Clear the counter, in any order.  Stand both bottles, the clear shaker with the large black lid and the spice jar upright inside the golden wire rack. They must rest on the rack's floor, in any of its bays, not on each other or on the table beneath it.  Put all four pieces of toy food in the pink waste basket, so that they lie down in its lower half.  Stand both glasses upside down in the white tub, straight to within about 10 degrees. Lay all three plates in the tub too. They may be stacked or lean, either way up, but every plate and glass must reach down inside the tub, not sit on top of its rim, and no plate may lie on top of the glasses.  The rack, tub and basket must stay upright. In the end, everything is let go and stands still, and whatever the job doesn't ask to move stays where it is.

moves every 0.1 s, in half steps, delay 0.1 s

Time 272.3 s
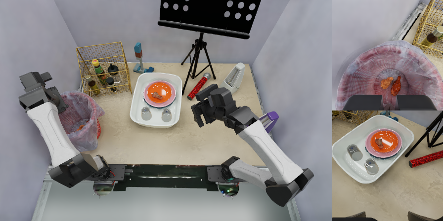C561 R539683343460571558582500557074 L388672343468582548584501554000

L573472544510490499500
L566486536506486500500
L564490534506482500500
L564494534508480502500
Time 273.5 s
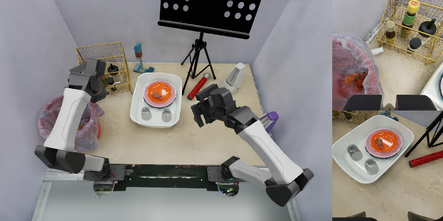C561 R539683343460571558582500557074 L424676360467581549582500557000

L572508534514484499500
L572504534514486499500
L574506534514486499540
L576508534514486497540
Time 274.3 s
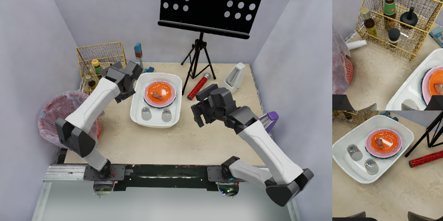C561 R539683343460571558582500557074 L449686369461578548578500563043

L578514532514488497500
L580514531514488497500
L578514530514490497500
L580516529514490497500
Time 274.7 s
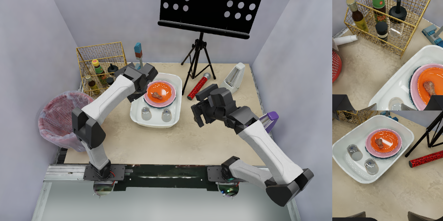C561 R539683343460571558582500557074 L460691374459577549576500565043

L582518529514490497500
L580518529514492495500
L580522529514492495500
L580524527514492495500
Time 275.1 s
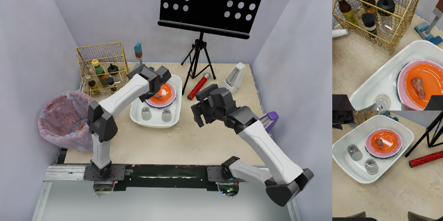C561 R539683343460571558582500557074 L472697378457575549574498568043

L580524527514492497500
L578530526514492497500
L578534530514492497500
L574534528514494497500
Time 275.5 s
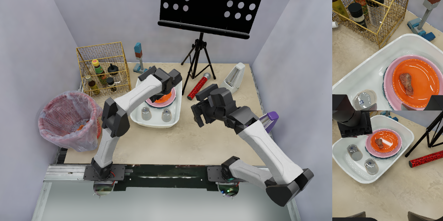C561 R539683343460571558582500557074 L483703382455574551572496570043

L564536526514494497500
L551534523512494497500
L541530522510496497500
L535524520510496497500
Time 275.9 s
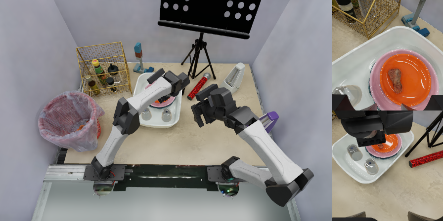C561 R539683343460571558582500557074 L491711387454572552570493571043

L529512510508498498500
L523510509508498498500
L517508509506500498500
L515510511506500498500
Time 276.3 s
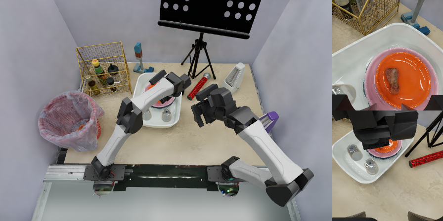C561 R539683343460571558582500557074 L493715389453571552569493572043

L511516509
L506520508
L502526504
L502528502
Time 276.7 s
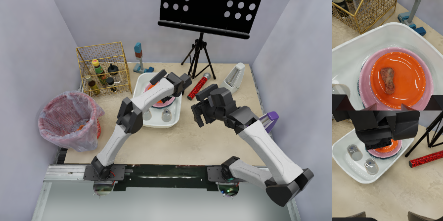C561 R539683343460571558582500557074 L495715391455571554568489572043

L502522500
L500516500
L500514500
L500514500
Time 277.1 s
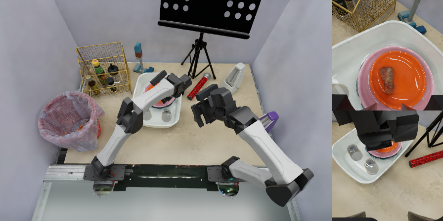C561 R539683343460571558582500557074 L495717391455571554569489572043

L500514500
L500512498
L500512500
L500512500
L500512500
L500512500
L500512500
L500512500
L500512500
L500512500
L502508498
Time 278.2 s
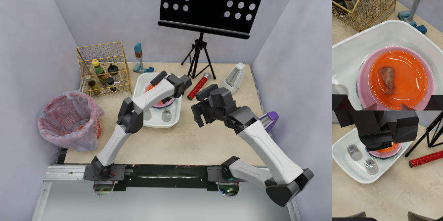C561 R539683343460571558582500557074 L495718391454571554569490572043

L502502498
hold
hold
L493518514500502498500
L486534529498502498500
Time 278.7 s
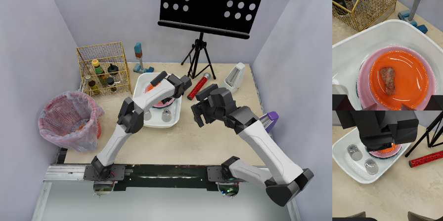C561 R539683343460571558582500557074 L495719392454570554569490572043

L479526521
L475520523494500498500
L479524521494502496500
L483526517492502496500
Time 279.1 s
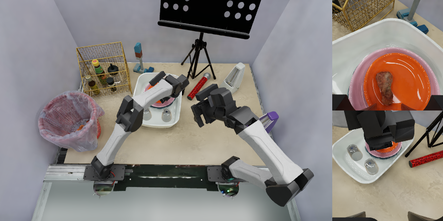C561 R539683343460571558582500557074 L492724396455570555569489571043

L483522511492504498500
L487516513494502496500
L488516507494502496500
L490512509496502496500
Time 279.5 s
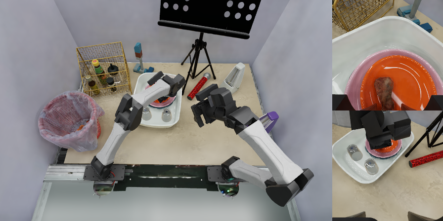C561 R539683343460571558582500557074 L490728399455571554570490571043

L492508504496502496500
L494504504496502496500
L494504506496502494500
L493506510496500494500
